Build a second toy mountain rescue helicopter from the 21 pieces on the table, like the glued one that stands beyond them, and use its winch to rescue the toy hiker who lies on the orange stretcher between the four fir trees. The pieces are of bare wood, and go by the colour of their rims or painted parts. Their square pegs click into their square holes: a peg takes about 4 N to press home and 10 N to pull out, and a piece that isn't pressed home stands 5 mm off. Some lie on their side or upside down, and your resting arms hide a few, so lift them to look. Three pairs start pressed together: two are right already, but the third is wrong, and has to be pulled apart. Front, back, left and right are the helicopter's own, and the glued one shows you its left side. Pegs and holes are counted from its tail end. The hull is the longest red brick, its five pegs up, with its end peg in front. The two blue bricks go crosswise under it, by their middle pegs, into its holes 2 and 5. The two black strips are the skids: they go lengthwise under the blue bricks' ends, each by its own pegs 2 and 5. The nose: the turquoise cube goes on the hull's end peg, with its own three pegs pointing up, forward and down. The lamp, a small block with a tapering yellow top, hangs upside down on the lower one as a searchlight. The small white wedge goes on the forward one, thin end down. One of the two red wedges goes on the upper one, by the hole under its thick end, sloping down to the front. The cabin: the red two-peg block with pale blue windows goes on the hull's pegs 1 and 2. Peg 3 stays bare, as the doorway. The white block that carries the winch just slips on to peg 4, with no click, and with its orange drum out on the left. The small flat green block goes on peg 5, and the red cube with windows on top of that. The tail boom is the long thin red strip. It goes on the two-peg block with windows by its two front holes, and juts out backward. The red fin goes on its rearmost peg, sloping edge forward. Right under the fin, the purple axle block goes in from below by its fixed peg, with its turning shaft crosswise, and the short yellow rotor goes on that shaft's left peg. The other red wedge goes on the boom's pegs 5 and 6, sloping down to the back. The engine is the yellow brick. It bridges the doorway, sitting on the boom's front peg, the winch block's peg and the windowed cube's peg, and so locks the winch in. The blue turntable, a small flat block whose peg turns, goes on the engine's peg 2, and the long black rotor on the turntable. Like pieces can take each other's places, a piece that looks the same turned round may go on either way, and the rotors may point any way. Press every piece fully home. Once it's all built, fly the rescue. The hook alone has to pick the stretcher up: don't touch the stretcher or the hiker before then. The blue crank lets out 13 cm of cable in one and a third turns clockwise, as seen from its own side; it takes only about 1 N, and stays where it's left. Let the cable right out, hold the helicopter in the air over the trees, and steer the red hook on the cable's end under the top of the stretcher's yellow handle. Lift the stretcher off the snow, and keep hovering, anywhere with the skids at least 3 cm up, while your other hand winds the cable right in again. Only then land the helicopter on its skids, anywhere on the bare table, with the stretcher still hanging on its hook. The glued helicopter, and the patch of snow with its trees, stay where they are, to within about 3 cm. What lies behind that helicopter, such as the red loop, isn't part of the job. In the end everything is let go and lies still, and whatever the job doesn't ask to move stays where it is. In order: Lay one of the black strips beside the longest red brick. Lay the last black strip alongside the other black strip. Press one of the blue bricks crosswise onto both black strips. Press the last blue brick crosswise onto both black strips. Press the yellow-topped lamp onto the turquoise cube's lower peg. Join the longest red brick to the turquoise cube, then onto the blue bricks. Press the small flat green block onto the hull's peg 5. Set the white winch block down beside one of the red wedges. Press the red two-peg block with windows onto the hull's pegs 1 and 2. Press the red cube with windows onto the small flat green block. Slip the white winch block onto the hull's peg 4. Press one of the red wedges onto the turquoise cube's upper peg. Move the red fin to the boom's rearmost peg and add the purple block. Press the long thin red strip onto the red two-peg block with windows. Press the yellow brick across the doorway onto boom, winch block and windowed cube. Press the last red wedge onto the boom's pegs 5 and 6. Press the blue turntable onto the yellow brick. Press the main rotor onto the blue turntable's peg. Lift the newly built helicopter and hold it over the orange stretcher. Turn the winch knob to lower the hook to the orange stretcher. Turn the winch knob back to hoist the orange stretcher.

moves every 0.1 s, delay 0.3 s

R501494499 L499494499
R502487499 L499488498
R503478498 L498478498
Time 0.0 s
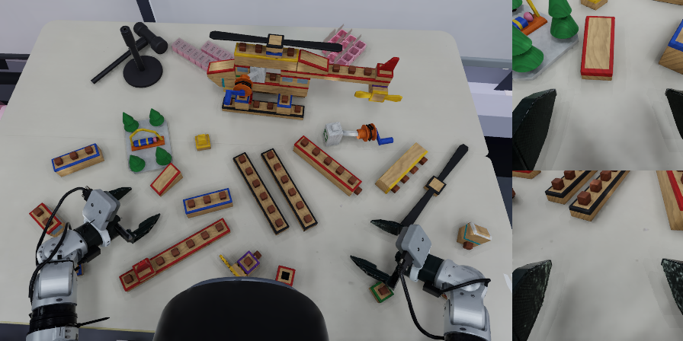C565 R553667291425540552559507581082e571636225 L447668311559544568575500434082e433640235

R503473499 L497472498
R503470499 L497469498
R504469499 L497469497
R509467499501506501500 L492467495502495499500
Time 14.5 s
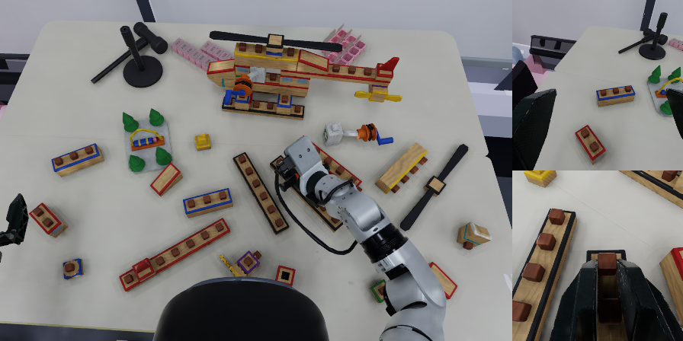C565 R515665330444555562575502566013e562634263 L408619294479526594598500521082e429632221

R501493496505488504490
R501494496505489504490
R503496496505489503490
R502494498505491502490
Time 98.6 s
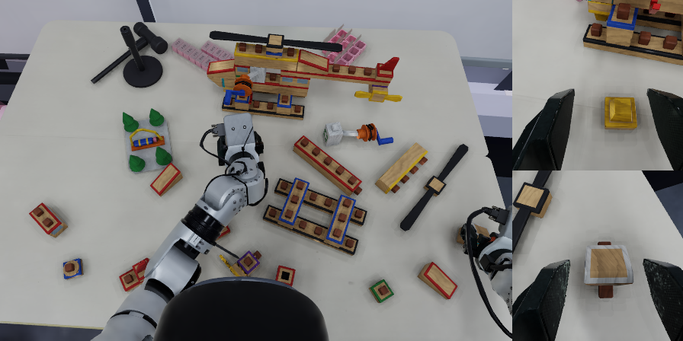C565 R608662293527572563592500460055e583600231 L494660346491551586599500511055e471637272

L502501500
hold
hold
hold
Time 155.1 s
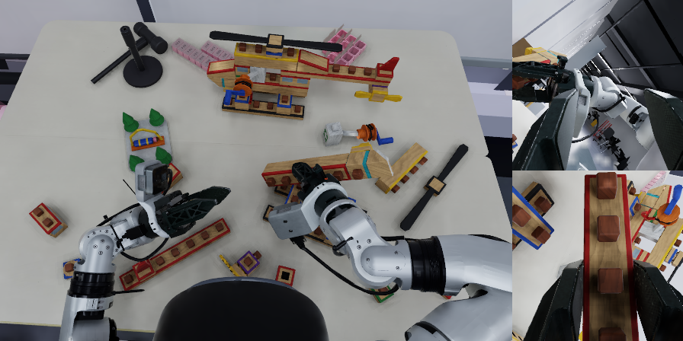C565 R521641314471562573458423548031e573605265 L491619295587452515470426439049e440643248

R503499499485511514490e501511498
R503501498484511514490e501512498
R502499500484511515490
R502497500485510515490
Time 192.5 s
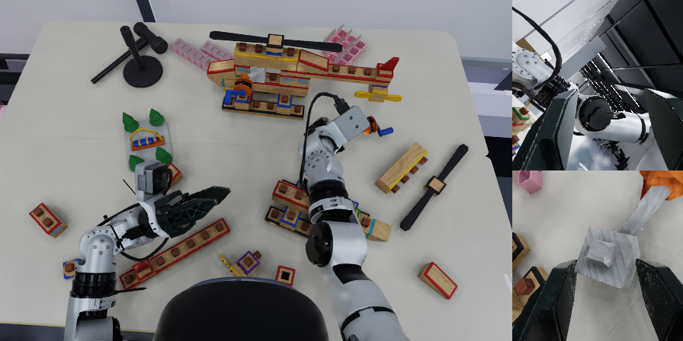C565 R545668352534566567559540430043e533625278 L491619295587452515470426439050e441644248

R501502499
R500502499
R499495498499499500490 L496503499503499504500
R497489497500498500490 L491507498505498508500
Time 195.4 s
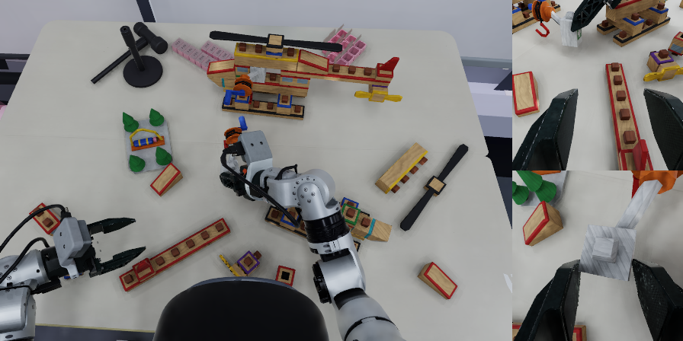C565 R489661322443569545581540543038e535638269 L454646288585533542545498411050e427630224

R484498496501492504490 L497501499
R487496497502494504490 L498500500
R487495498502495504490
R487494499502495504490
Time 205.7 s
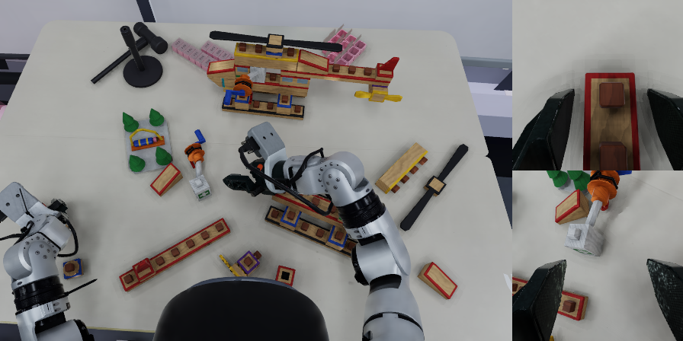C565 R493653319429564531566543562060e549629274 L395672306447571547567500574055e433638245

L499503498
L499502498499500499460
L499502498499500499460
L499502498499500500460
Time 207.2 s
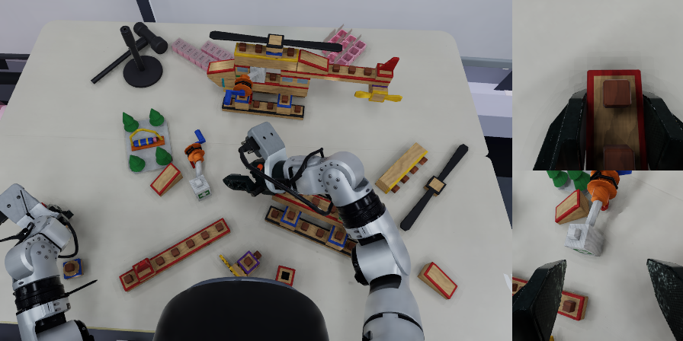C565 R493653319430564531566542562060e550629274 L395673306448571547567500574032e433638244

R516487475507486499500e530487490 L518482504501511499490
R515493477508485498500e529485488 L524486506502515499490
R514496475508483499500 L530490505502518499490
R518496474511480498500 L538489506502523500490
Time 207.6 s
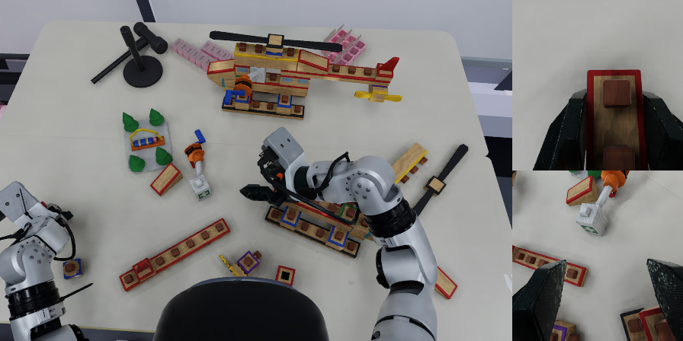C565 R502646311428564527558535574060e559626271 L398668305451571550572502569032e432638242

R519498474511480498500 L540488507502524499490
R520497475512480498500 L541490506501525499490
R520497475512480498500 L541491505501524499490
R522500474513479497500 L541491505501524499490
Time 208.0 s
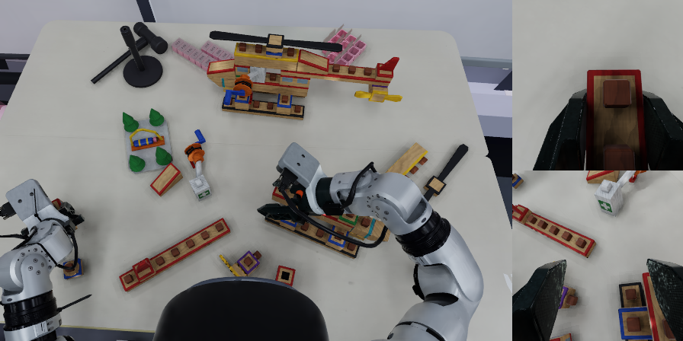C565 R508644303425563518543526587060e569621265 L407665306462571559585501553032e430637239

R524503472513479497500 L541491504501524499490
R525509472512482498500 L539492503501523499490
R524511474511484499500 L539493503501522499490
R516508483509489500500 L528495502501516499490
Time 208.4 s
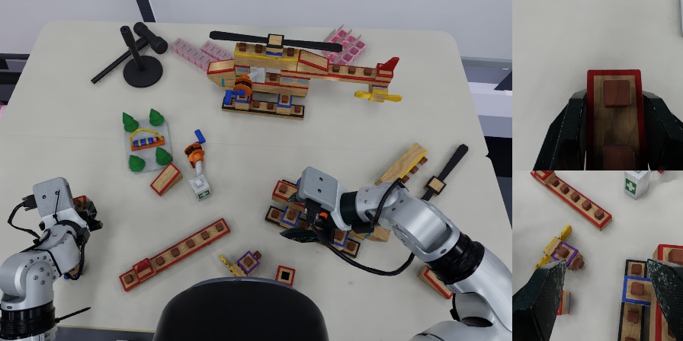C565 R516645293424564508522513597060e577616256 L421662307480571568596501526032e429635236

R508502493507494500500 L527495502500516499490
R502499500504498500500 L530494502500518500490
R502500501 L535492503501522500490
R503501500 L538491503501523500490
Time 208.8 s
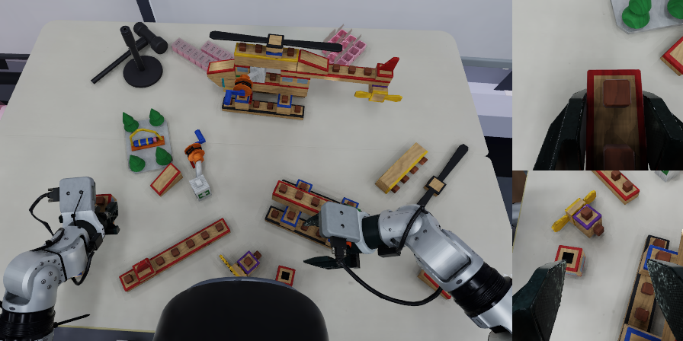C565 R523648284424565502506504600060e581612245 L433660307498571570600500502032e427632236

R503502500 L537491504501523500490
R503502500 L538491504501523499490
R502501500 L537493503501523499490
L537492503501523499490
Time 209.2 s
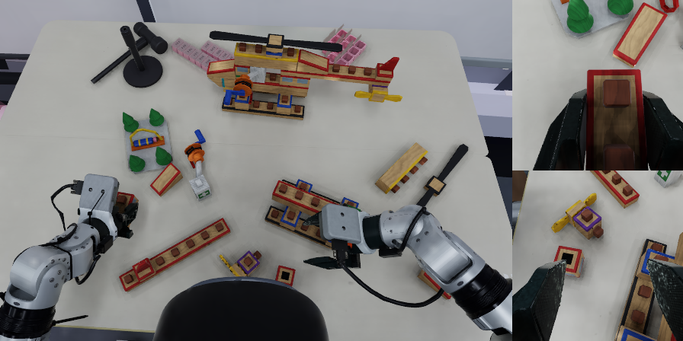C565 R523648284424564502505502600060e582612244 L444658307516572568597500477032e425629238

L537492503501522500490
L537493502501522500490
L537494501501522500490
L536494502501523500490
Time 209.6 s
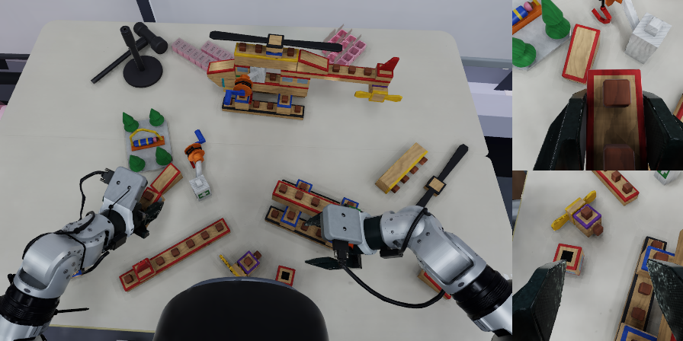C565 R524648284424565503505502600060e582612244 L457655308535571561587500450032e424626243

L536493502501523500490
L535494502500522500490
L535495502500522500490
L536494502500522499490
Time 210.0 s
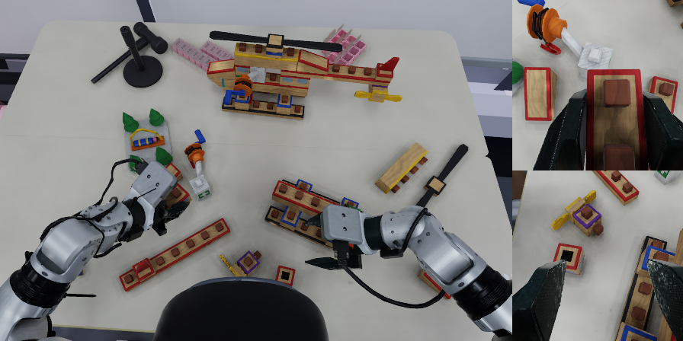C565 R524648284424565503505502600060e582611244 L471653308551571549569500428032e425623251

L536494503500522500490
L536494503500522500490
L536494503500522500490
L535494503500522500490
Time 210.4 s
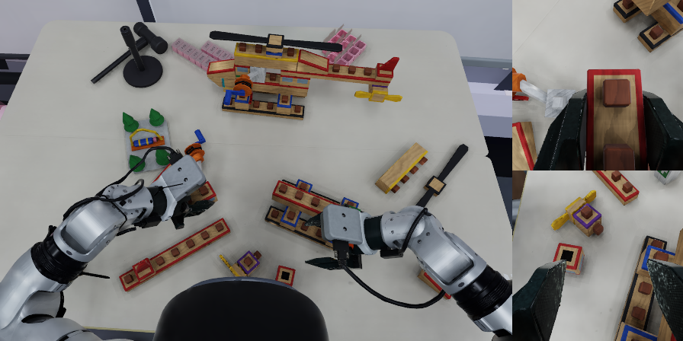C565 R524648284424565503505502600060e582611244 L484650307562571533547500412032e429621260

L535493504501523500490
L535492504501523500490
L535492505502522500490
L535491505502522500490
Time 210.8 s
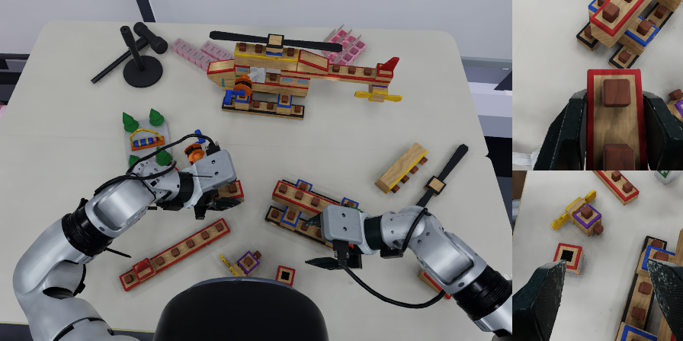C565 R524648284424565503505502600060e582611244 L496648307569571514520499402032e435619270

L535491505502522499490
L534490505502522499490
L523492505502515499490
L519493505502512500490
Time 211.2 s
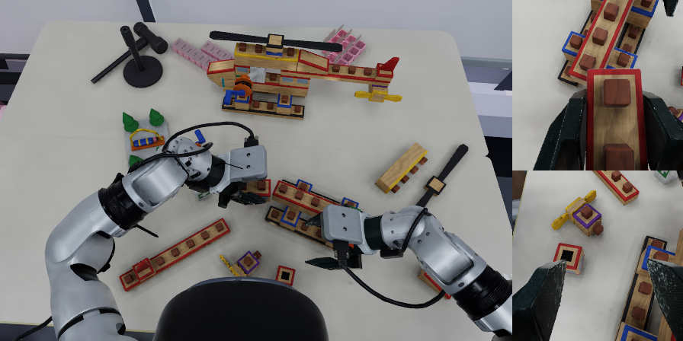C565 R524648284424565503505502600060e582611244 L509646307570571494493499400032e445617278

L518494505502511500490
L522492504502512499490
L517493505502510499490
L511493504502506499490
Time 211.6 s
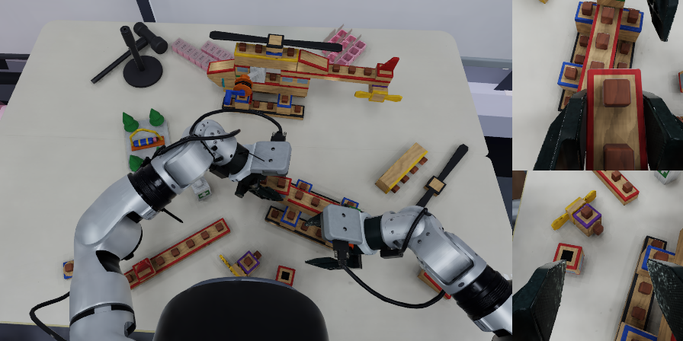C565 R524648284424565503505502600060e582611244 L517646307568571480474498403032e455615282

L508497503503504499490
L506499502503504499490
L508500501502504499490
L508502502502504499490
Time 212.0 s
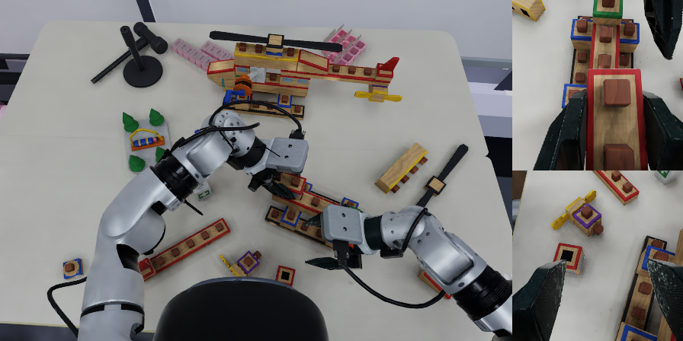C565 R524648284424565503505502600060e582611244 L522646308566570474465498407032e462614284

L508502502502503499490
L507500501502503499490
L505498501
L505496500
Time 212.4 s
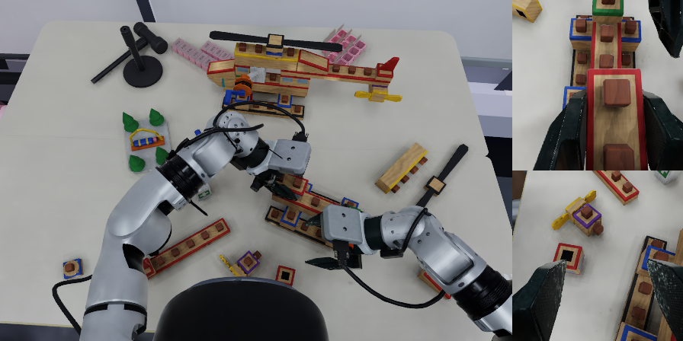C565 R524648284424565503505502600060e582611244 L523648308565570472461499408032e464615284

L505495500
L505495500
L505495500
L504495501
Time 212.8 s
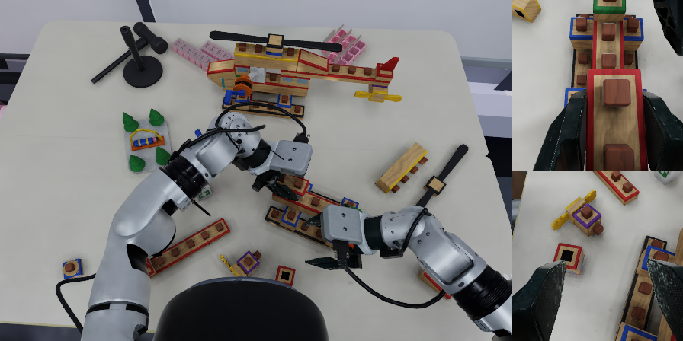C565 R524648284424565503505502600060e582611244 L523649308565570471460499408032e465615284

L502496501
L501497501
hold
hold
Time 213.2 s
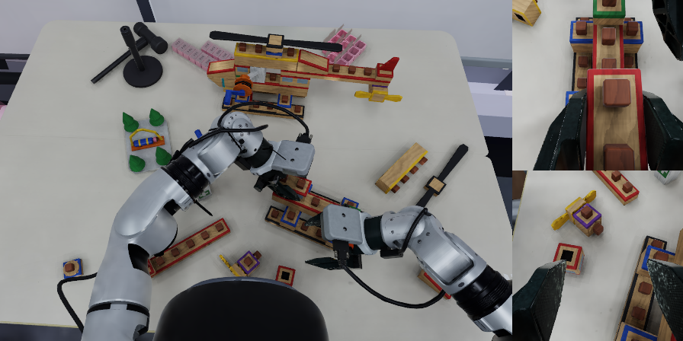C565 R524648284424565503505502600060e582611244 L524648308565570471459500409032e466615284

hold
hold
hold
L501503499
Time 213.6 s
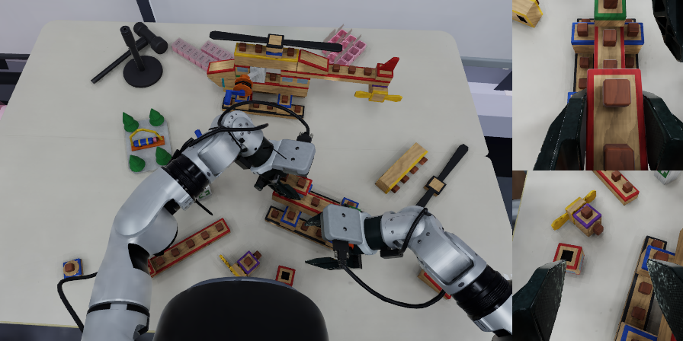C565 R524648284424565503505502600060e582611244 L524648308565570471459501409032e466615284

L502506499500501501490
L502508498
L500508499
L498507500
L498506499
L499506499
L499506499
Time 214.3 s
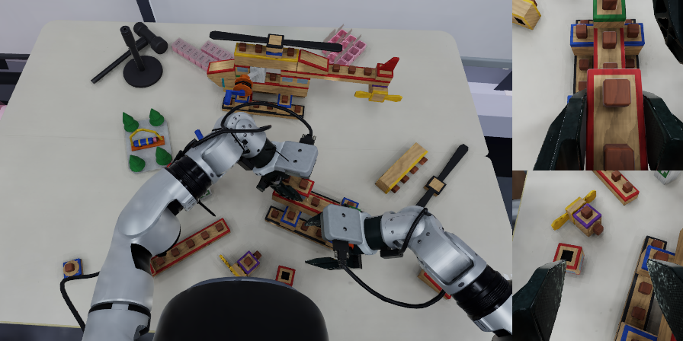C565 R524648284424565503505502600060e582611244 L525648308565571471458501409032e467615284

L499507499
L498507499
L498507499
L498506499
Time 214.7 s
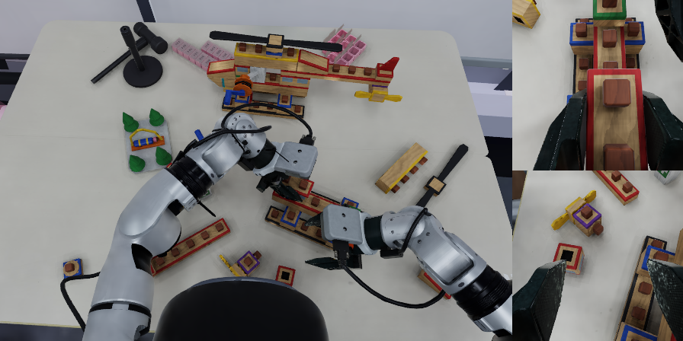C565 R524648284424565503505502600060e582611244 L525649307565571471458501409032e467615284

L498507500e499497501
L497507500499499502490e499496501
L497506499
L498505499
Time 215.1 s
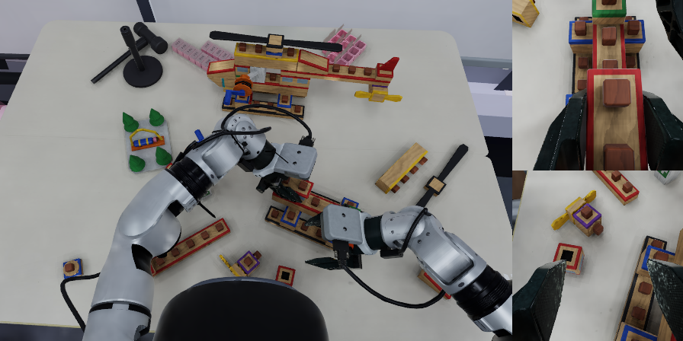C565 R524648284424565503505502600060e582611244 L525650307564571471458501409032e467615284

L499503500
L499502500
L498502500
L498502500
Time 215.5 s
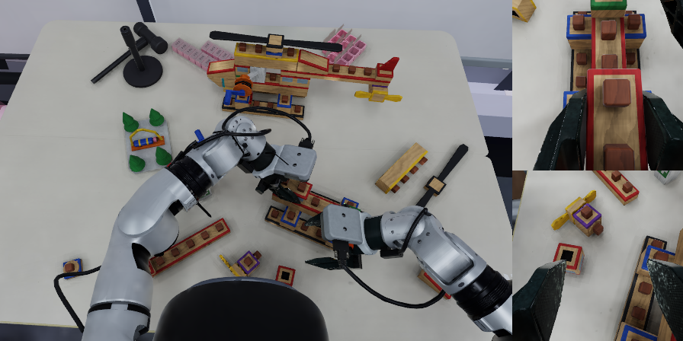C565 R524648284424565503505502600060e582611244 L525651307563572471458501409032e467615284

L499502500
L499502500
L499502500
hold
hold
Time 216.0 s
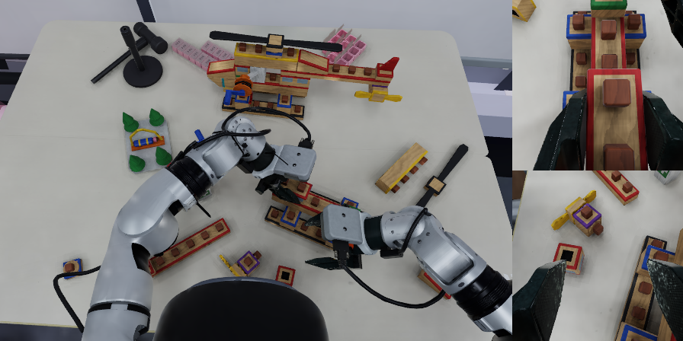C565 R524648284424565503505502600060e582611244 L525651307563572471458500409032e467615284

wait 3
L498506500500500502490
L496513500500499503490
L494516501499499504490
L493520500499499506490
L492519500498498504490
L491517500497498502490
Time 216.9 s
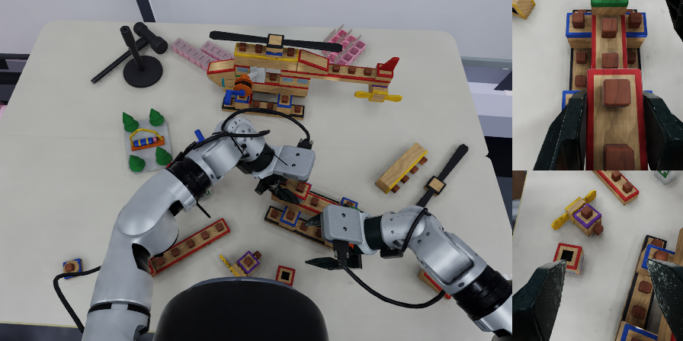C565 R524648284424565503505502600060e582611244 L524652307564571471458500409032e467615284

L492516500498498502490
L493516500498497503490
L494517500500497508490
L494518500501497512490
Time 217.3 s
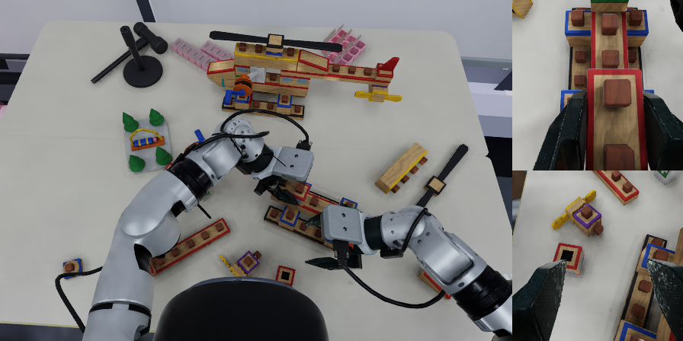C565 R524648284424565503505502600060e582611244 L524653307564571470457500410032e467616284

L493518500501497512490
L493517500501497509490
L494515500499497505490
L494515500498497502490
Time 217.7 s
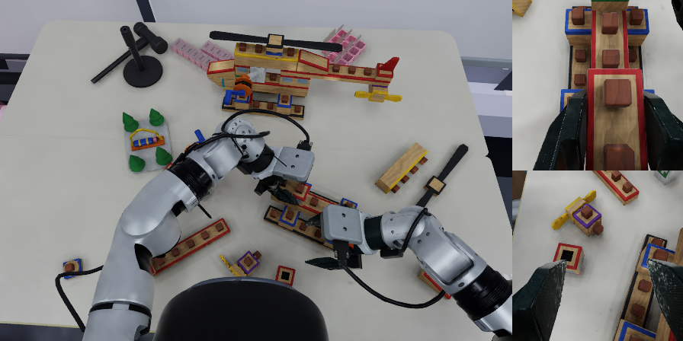C565 R524648284424565503505502600060e582611244 L524654307562573470457499410032e468615284

L498508500498499499490
L502500499499499497490
L503498499499499497490
L504495499500500496490
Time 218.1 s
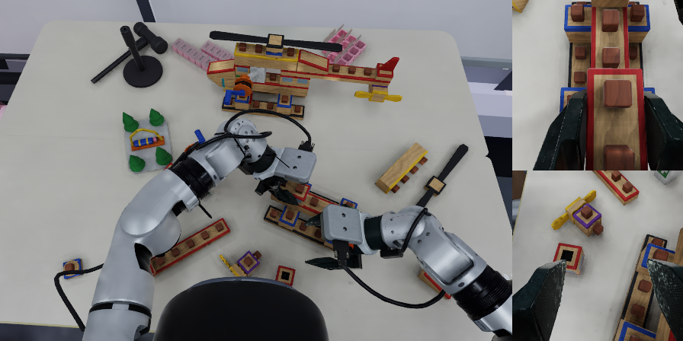C565 R524648284424565503505502600060e582611244 L524654307561574471457500410032e468615284

L503496499499500497490
L503496499
L504497499
L504497499
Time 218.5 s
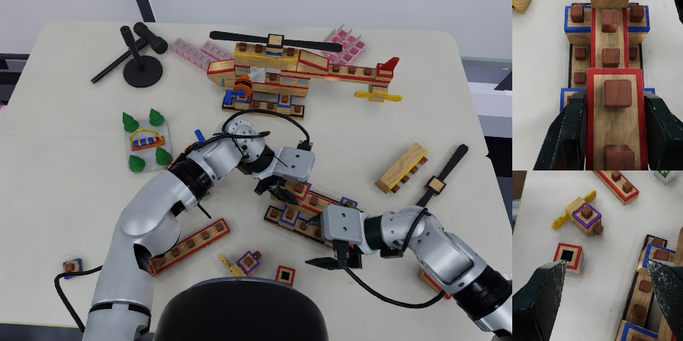C565 R524648284424565503505502600060e582611244 L524654308562573471458500409032e467615284

L503497499
L503497498
L503497498
L503497498
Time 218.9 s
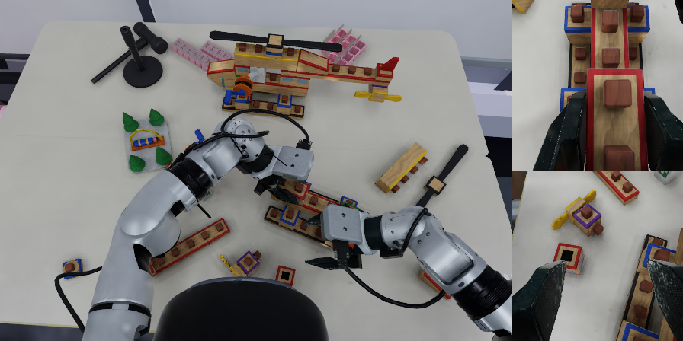C565 R524648284424565503505502600060e582611244 L524654308563572471459500409032e467615284

L503498498
L502498499
L502498499
L501498500
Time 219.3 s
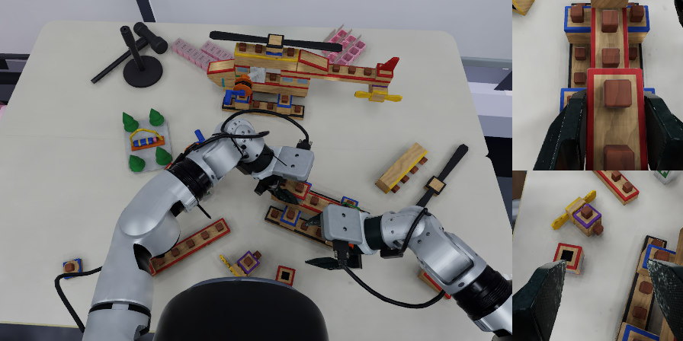C565 R524648284424565503505502600060e582611244 L524654308564572471459499409032e467615284

hold
hold
hold
hold
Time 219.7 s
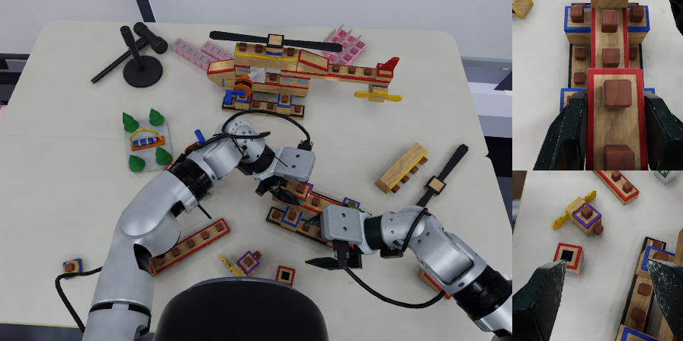C565 R524648284424565503505502600060e582611244 L525653307564571470458500409032e467616284

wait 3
R507497493 L500500501501500500519
R514495486 L500500500501500500519
R520489478 L499494500501500500517
R519482476503498502500 L497491500
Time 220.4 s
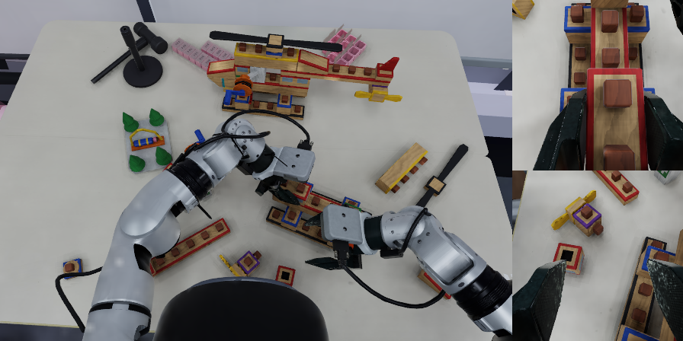C565 R524648284424565503505502600060e582610243 L525653307564571470458500409032e467615284

R517478480505498503500 L496484500
R514472489510498504500 L496479499
R511479500511498500500 L495473493499499502507
R507492498504498498500 L496468486499498503507
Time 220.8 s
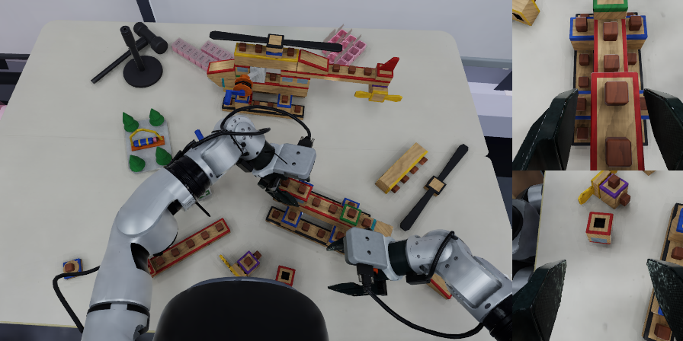C565 R533649273426567499508510599060e583600234 L525650308565571472458502409049e466614284

R502498500 L497478487498499503500
R500500499 L497485478499497504500
L496489470500495506500
L495492474500496506500
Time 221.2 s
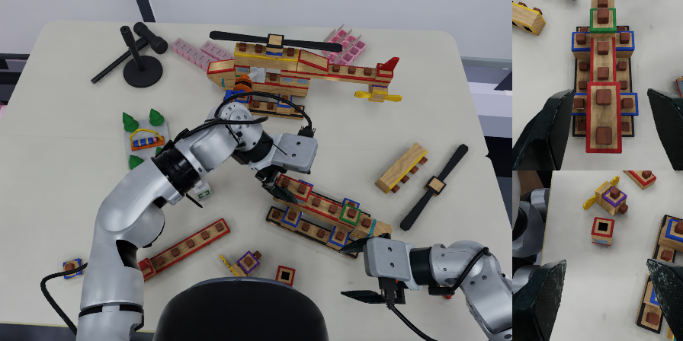C565 R536643272425565504506501600060e582604225 L523639306564572472458502409055e462608284

L497505471500496507500
L495515471501493508500
L494518468502493508500
L493522468501493509500
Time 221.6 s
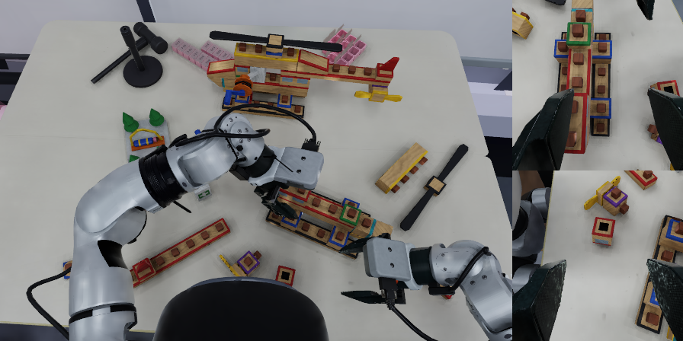C565 R536643272425566504505501600060e582604225 L522635297560576475461501408056e457605284

L493525469501493509500
L494524473501493508500
L494529478501494506500
L494531484501495505500e501520497
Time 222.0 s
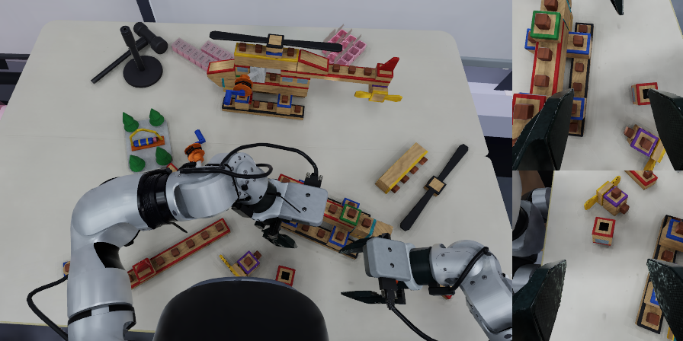C565 R536643271425566504505501600060e582604225 L521640286555581481467500406056e456608284

L495531487501496504500e500518496
L495526489501497504500
L496523490500498503500
L496520493
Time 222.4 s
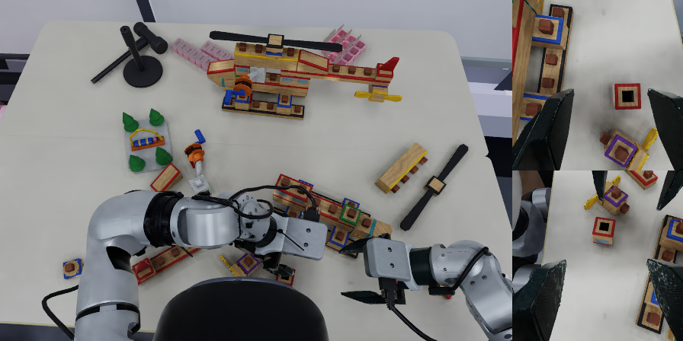C565 R536643271425566503506501600060e582604225 L520649279551585485472500404056e458615283

L497518494
L498515496e497503498
L499513498e497500499
L498513495
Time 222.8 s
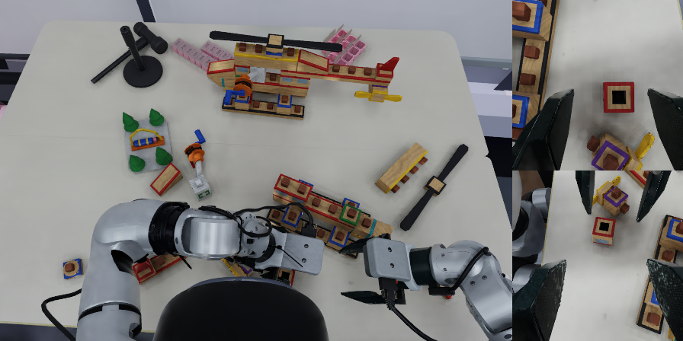C565 R536643271425566503506501600060e582604225 L519655275549586486473500404056e458618282

L498513495499498502500
L498513496
L497511496
L497508498e497499500
